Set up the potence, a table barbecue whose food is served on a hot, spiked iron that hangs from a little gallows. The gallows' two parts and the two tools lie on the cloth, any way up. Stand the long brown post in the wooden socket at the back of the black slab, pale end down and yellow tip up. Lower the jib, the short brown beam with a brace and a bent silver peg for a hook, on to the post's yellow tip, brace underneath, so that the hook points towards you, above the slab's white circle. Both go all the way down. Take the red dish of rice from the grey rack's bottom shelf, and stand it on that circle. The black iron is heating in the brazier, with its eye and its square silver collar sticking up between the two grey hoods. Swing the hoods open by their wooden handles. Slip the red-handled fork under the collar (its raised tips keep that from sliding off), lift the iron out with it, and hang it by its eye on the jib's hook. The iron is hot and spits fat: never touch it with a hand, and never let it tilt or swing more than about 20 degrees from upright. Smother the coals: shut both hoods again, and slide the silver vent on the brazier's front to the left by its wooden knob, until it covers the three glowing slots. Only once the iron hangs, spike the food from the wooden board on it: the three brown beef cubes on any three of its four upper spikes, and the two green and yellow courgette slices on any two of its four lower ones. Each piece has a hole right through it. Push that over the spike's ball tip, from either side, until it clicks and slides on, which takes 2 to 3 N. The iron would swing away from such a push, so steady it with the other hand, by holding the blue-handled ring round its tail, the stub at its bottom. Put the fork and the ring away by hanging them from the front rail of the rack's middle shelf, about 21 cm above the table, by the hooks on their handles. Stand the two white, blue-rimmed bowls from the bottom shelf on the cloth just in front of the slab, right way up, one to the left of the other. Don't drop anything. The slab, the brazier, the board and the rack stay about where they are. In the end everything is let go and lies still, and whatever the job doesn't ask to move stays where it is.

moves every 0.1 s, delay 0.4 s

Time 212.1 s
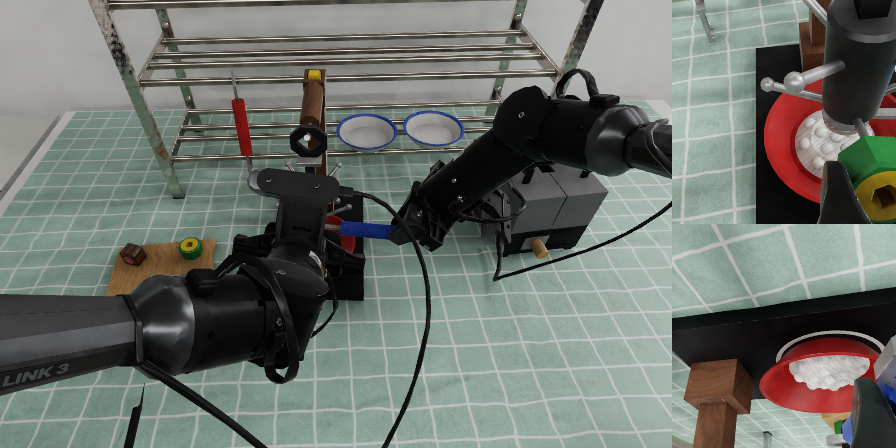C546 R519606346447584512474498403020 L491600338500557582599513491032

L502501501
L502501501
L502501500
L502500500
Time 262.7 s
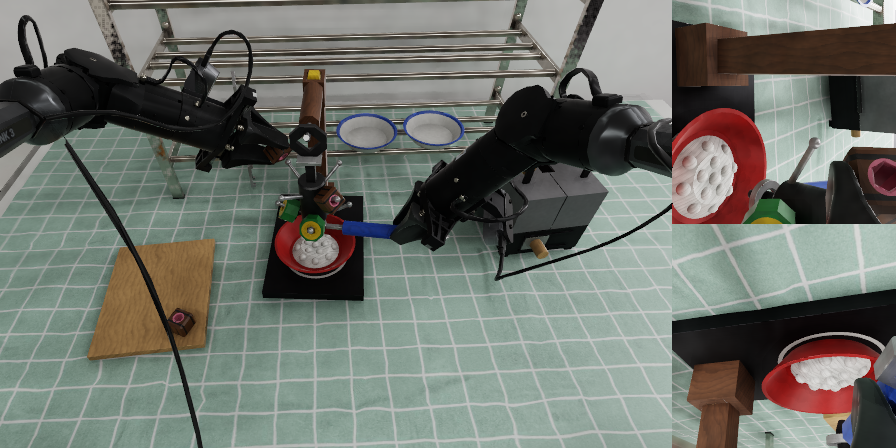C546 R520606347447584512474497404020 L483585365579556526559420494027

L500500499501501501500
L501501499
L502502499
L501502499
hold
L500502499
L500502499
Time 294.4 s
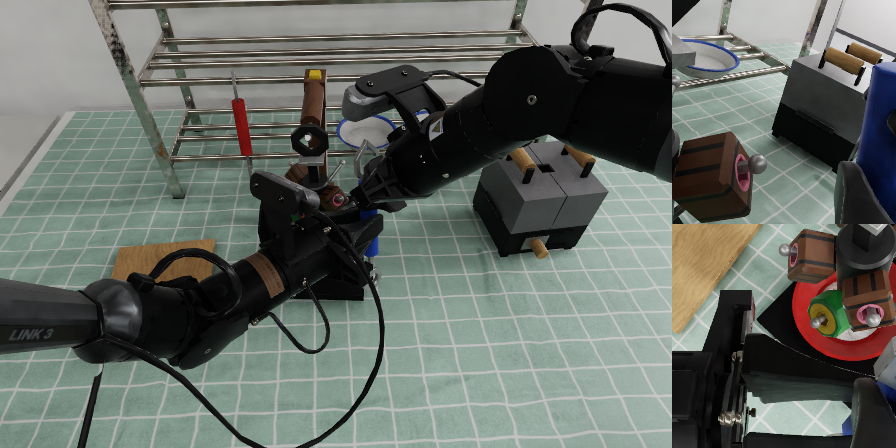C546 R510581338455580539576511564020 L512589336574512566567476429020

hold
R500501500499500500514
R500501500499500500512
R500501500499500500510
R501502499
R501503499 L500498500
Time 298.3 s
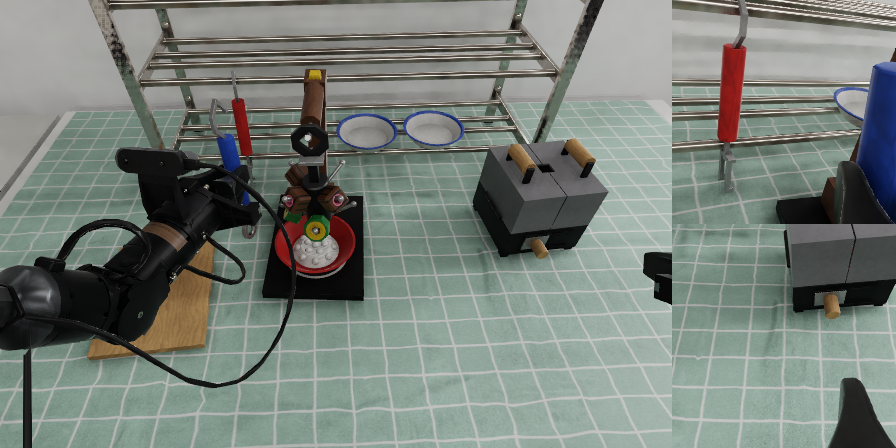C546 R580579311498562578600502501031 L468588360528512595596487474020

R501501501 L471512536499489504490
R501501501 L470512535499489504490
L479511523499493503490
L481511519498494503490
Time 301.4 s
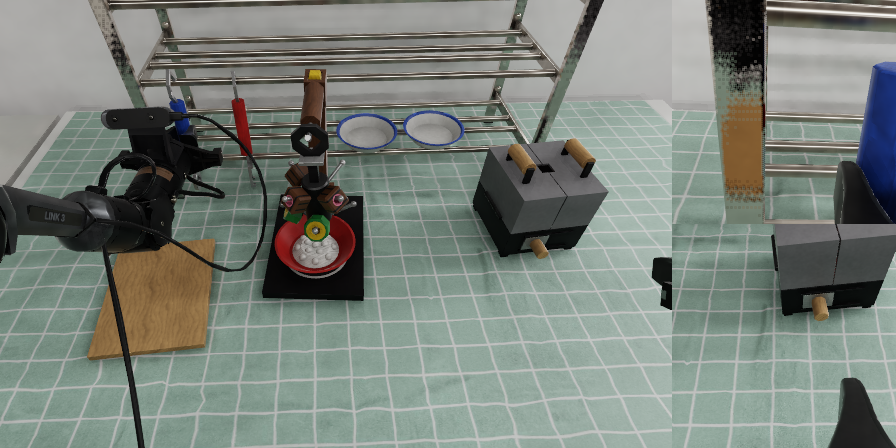C546 R581579311500561579600501500030 L443595392497512599600498504020

R482482539501484485500 L499504519
R486488528501488490500 L500504512
R486489528501488489500 L501506509
R483490532500486488500 L501507507
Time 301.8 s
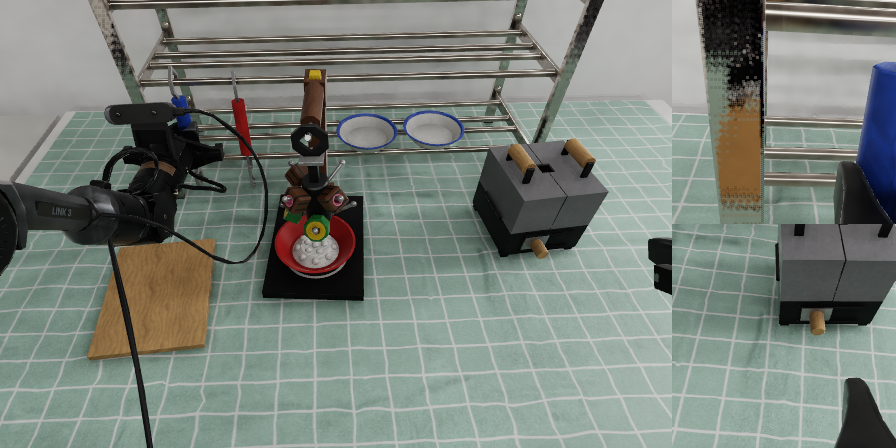C546 R579575318498561579599489510028 L443596396497513599600498504020

R486492527500489491500 L501505505
R483494529501488490500 L501506503
R480495533501487489500 L501507501499501501490
R483494528501489491500 L501505501
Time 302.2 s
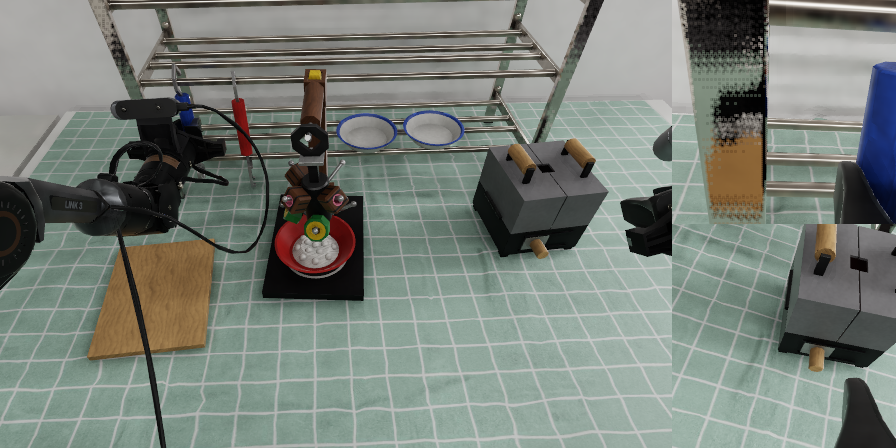C546 R575571328495562579594476525028 L443598400496513599600498504020

R482496530502488490500 L501503500
R480498533502487488500 L502502500
R482499528501489491500 L502501500
R480500529501489490500 L502500500
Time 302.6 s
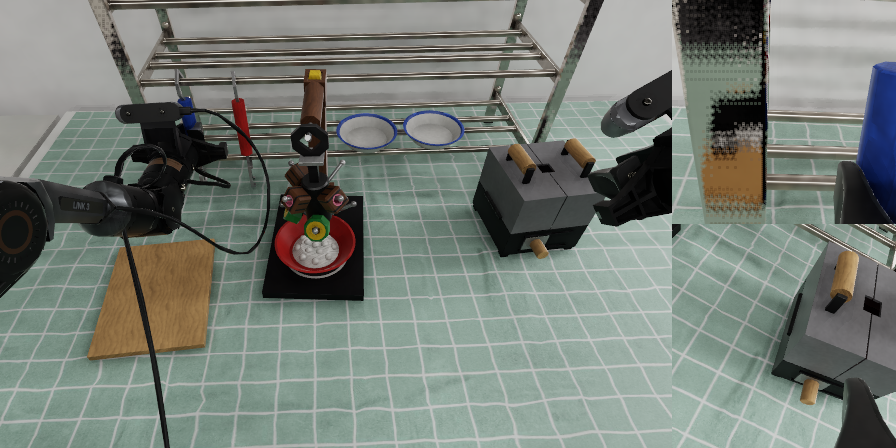C546 R571570338493562578586465537028 L442600400496515599600498504020

R478501532502487489500 L502499500
R480501528502489491500 L502499500
R479504529502488490500 L502498500
R475506532502487489500 L502499500
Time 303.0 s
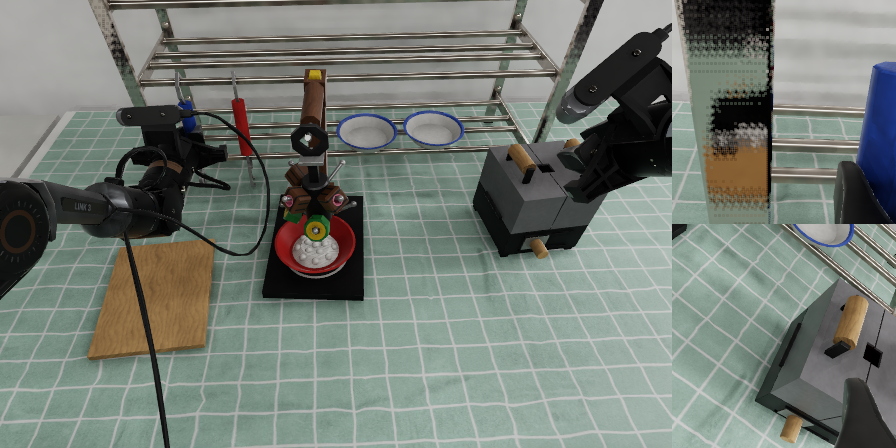C546 R566569347490563577576455546028 L442601400496515599600498504020

R478505527502489491500 L502499500
R477507528502488490500 L501499499501500500516
R475509530502487489500 L501499499501500500516
R477508526502489491500 L501499499501500500513
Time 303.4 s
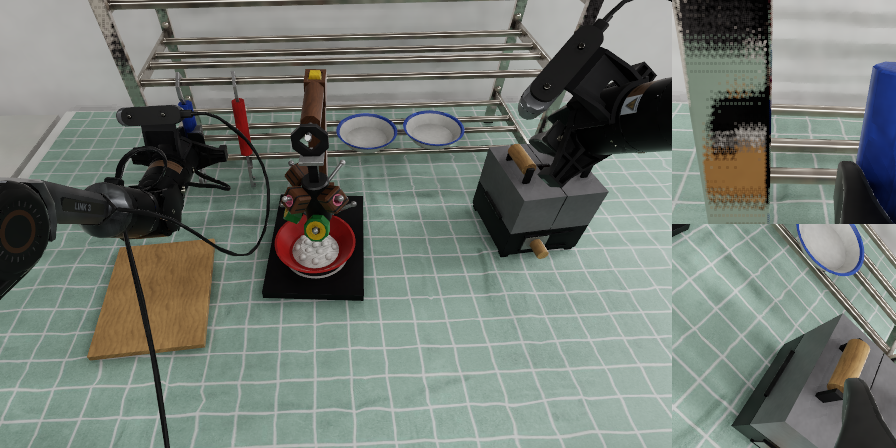C546 R560570357487563577563445555028 L442601400496515599600498504020

R475511527502488490500 L501501495
R473513528503488490500 L502502492
R476511525503489491500 L501502491
R474515525503488490500 L501498484
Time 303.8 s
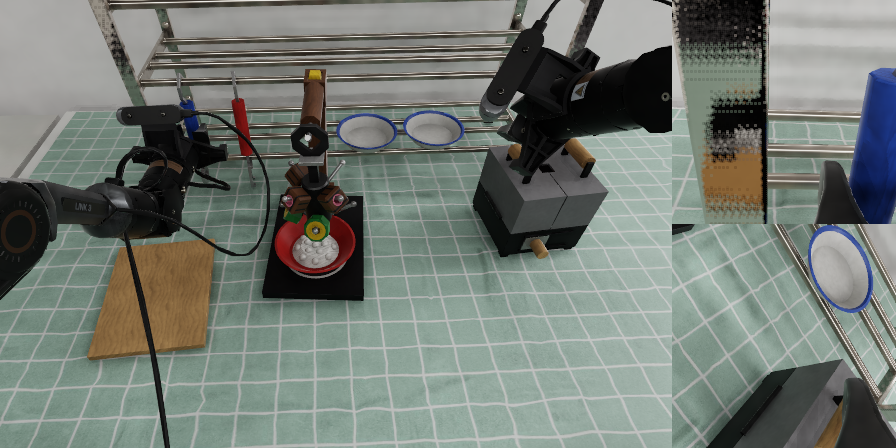C546 R554573366485563576547437562028 L442600401496513599600499504034

R472516526503487489500 L502493477499500499500
R475515523502489491500 L502492477
R473518522502488491500 L500486475498500499500
R472520523503488490500 L498481472496500499500
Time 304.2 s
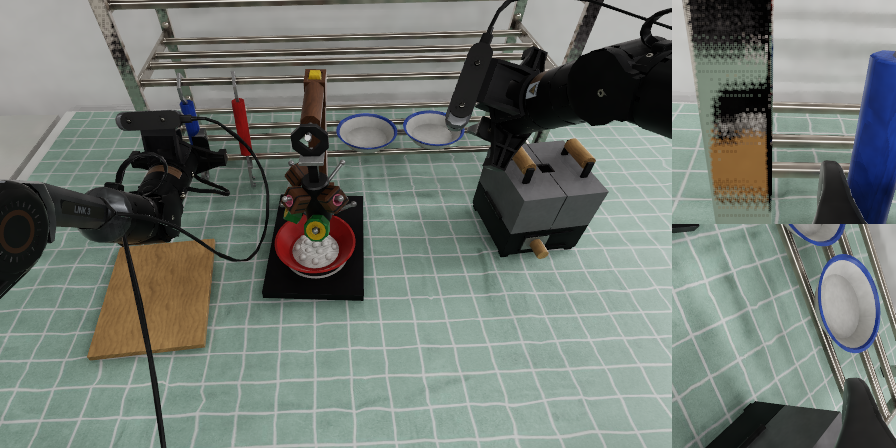C546 R547578374482563575533431565028 L442602398496514599600499504034

R474518521503489491500 L498481474496500498500
R473520519503489491500 L497480472493501498500
R473520518503488491500 L495479470491501498500
R473521518503488491500 L495478468490501498500
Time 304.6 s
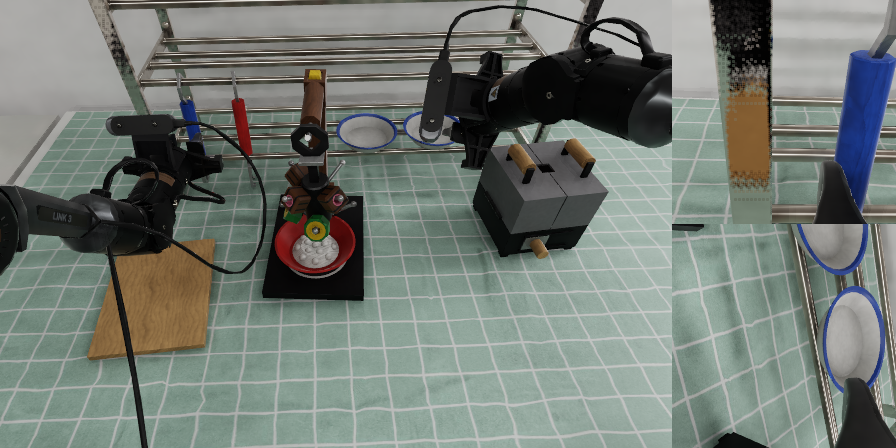C546 R540584382480564574515427567028 L442597390497515599600499503034

R474520516503489492500 L494481469491501499500
R477518512503491494500 L495487472492501499500
R480515510502493496500 L496493476492500499500
R483512508502494497500 L497496480493500499500
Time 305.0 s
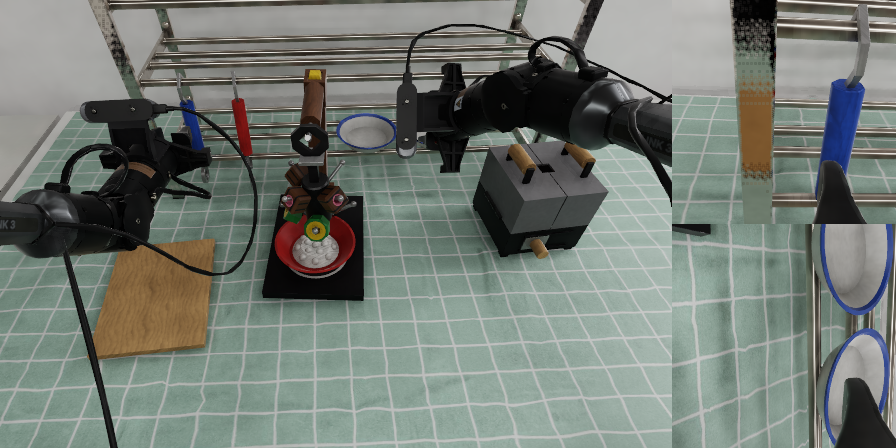C546 R532591389477564573497424565028 L442588381498521598600498502034

R485509506501495498500 L497497483494500499500
R487507505501496498500 L497499486495500499500
R488505504501497499500 L497500488496500499500
R488505503 L498501488496500499500
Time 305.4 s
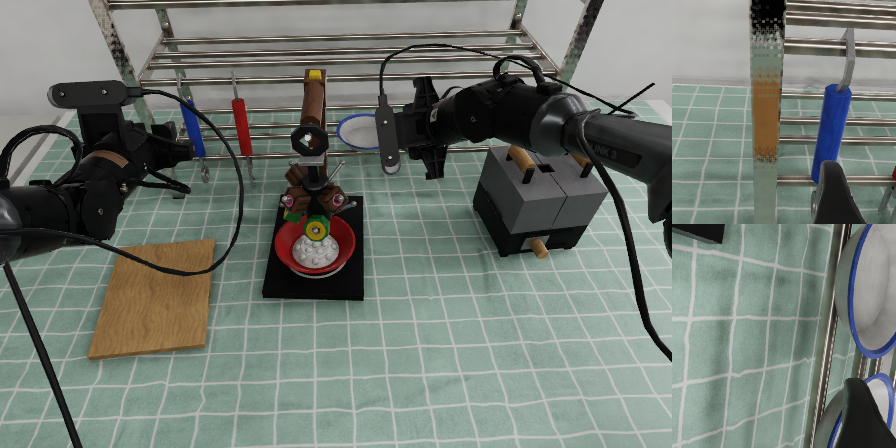C546 R527597393475564573486423563028 L441583373500527596600497501034

R489506502500498499500 L498500489496500499500
R489506502501497499500 L498500489496499500500
R490506502501497499500 L498500490497499500500
R492504502 L498502492
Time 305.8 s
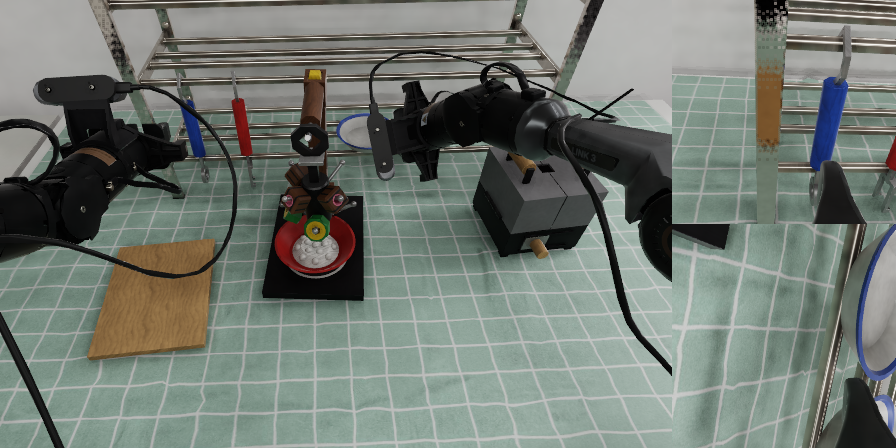C546 R525599394474564572481423561028 L440581370500530595600497501034

R493502501 L499504494
R493500500 L499504496
R493499500 L499504496
R494499500 L499503497
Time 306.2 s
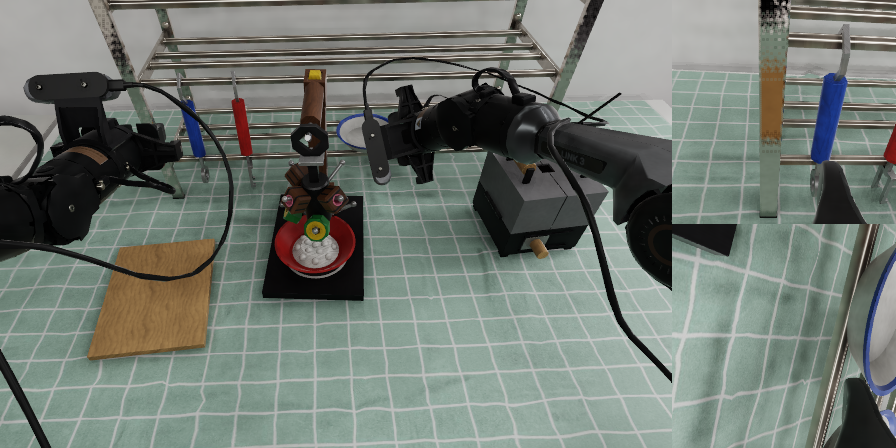C546 R524601395474564572478423560028 L440580368500531595600498501034

R494500500 L500503497
R495501500 L500503498
R497501500 L499502498
hold
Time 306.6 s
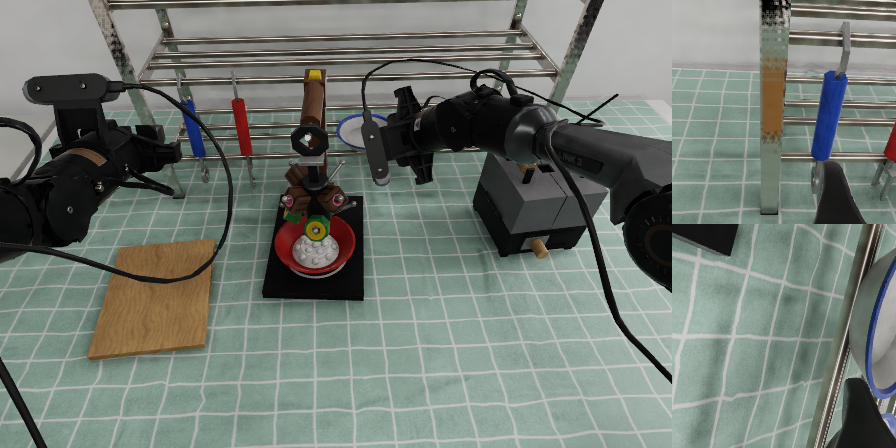C546 R523601395474564572477423560028 L440580367500532595600498501034

hold
hold
hold
R499502502 L500497494499500500500
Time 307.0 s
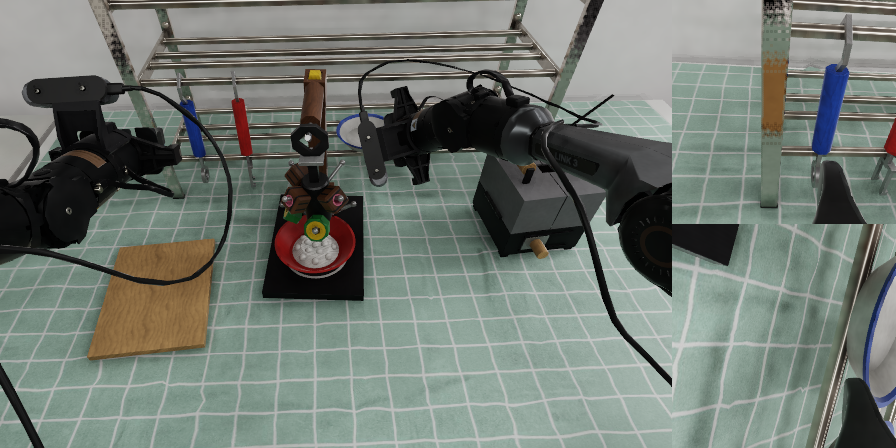C546 R522601395473564572477423560028 L439581366499533594600497502034

R498504504 L499495487497501500500
R497508507 L497492474495501500500
R497511510 L495492465493500500500
R498511509500500501500 L495493465493500500500
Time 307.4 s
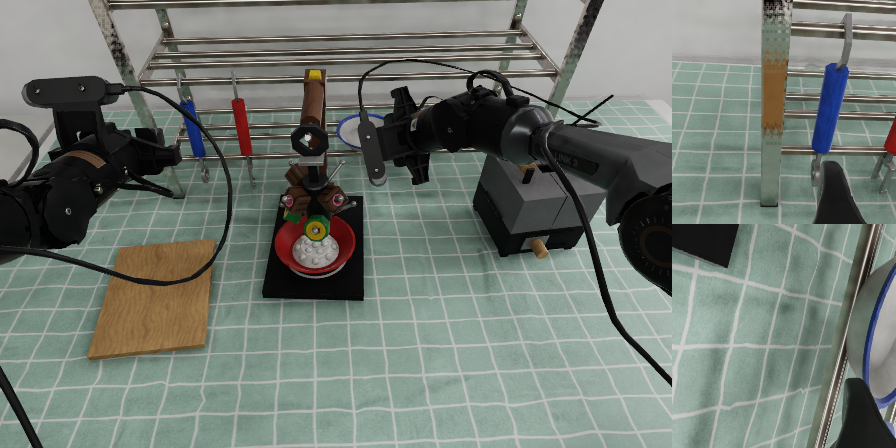C546 R522601395473564572478423560028 L439581366500533594600497502034

R498511510 L495495463493500501500
R497510510 L495498461492500501500
R497509511 L495499458492500501500
R498508509 L496501457492500500500
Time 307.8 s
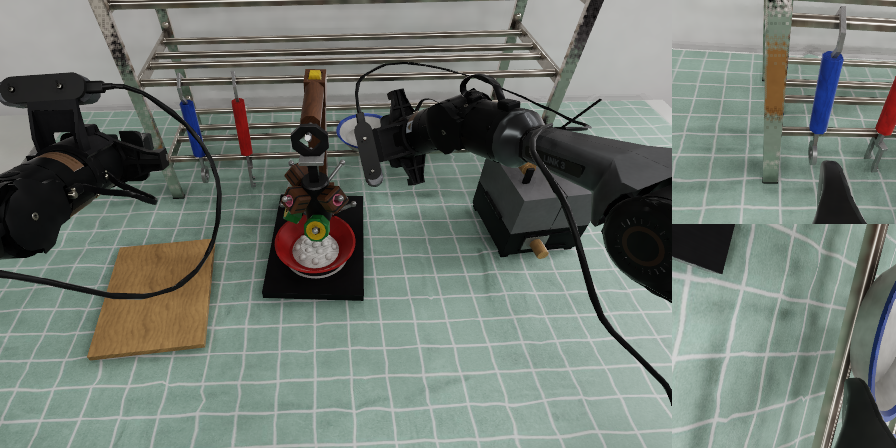C546 R520604398473564572479423560028 L439577356500538592600497501034

R499507508 L496503456492500501500
R500507507 L496505456492500501500
R501505505 L496507456492500501500
R502505502 L495509457492499501500
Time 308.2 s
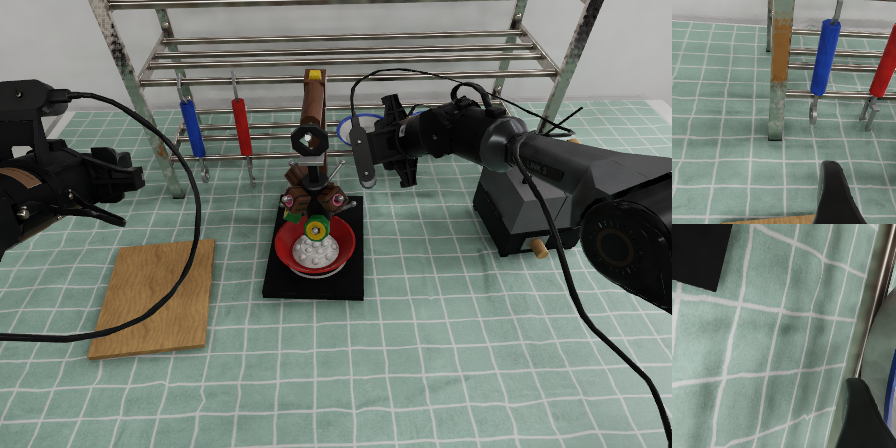C546 R519607401471563572480422559028 L437575342500545589600497501034

R503504501 L495510457492499502500
R503503501 L496512459492499502500
R503503500 L495512463492499502500
R504503499 L496512469493499501500
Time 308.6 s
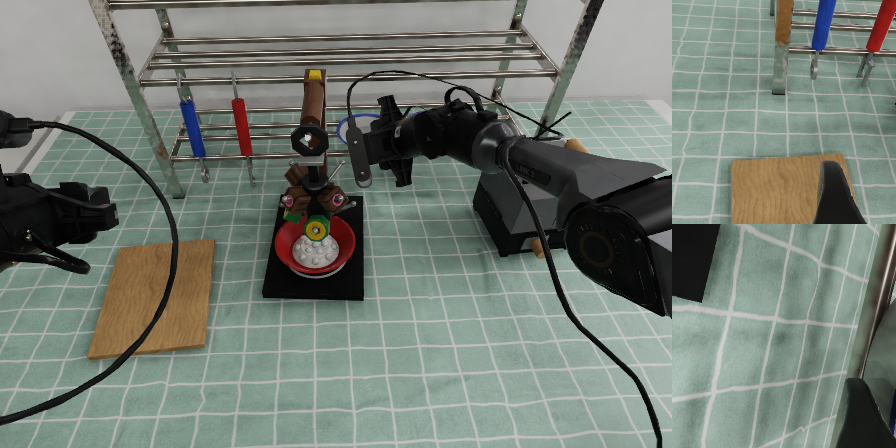C546 R518608403471562573480422559028 L436576327501552585600497501034

R504503499 L496510475495499501500
R504503499 L498507485497499501500
R504502499 L498506488497499501500
R503502500 L498504489
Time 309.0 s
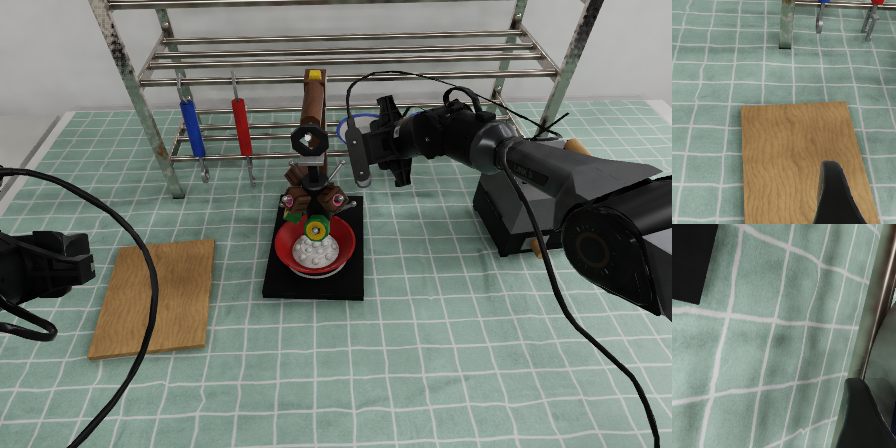C546 R517609403471562573480422559028 L435579314499558581600498502034

R503501500 L498505489
L499505491498500501500
R501500500500501500473 L499503495
R500500500500501500473 L498502498
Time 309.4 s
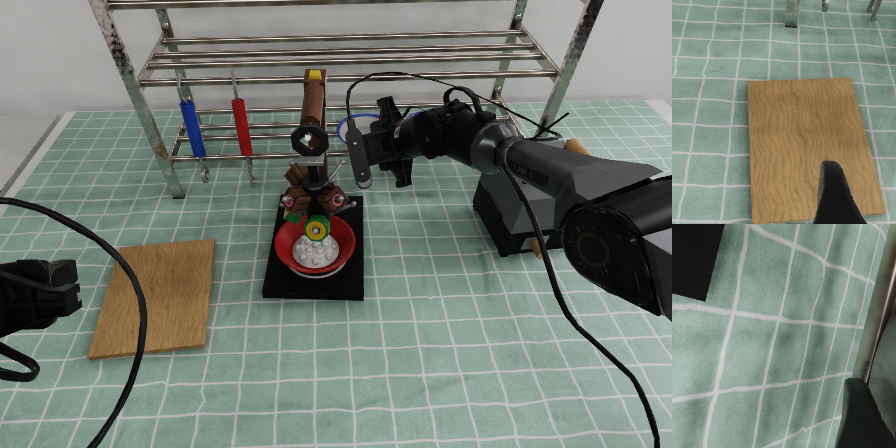C546 R518609403472563572479422559028 L434580309498560580600499504034

R500500500500501500487 L499501500
hold
hold
hold
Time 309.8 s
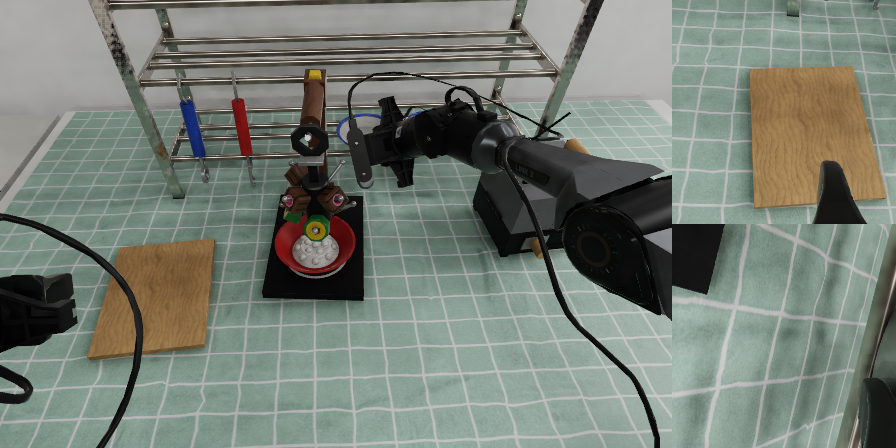C546 R518609403472563572479423560004 L434581307498561579600499504034

R498498499
R498497498
R499495496
R500492496
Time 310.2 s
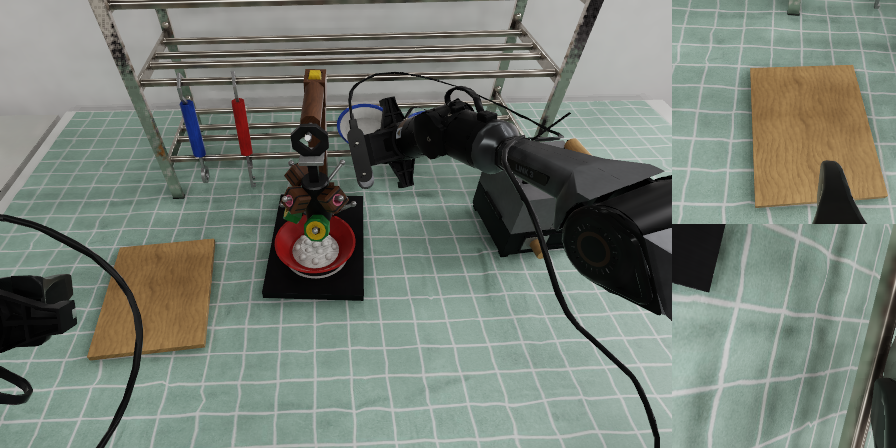C546 R519610403473564572479423560004 L434581307498561579600499504034

R500490496
R500488497
R500489498
R499490499
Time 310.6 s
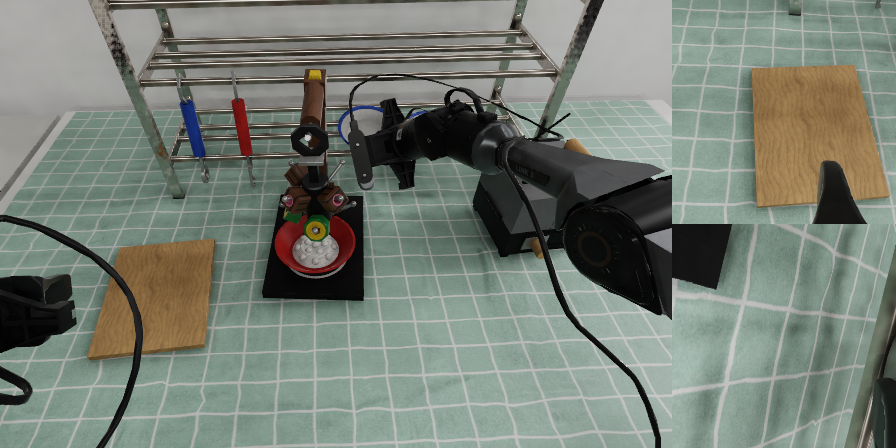C546 R519610402473564572479423561004 L434581307497561579600500504034

R499492500
R499492500
R499492500
R499492500
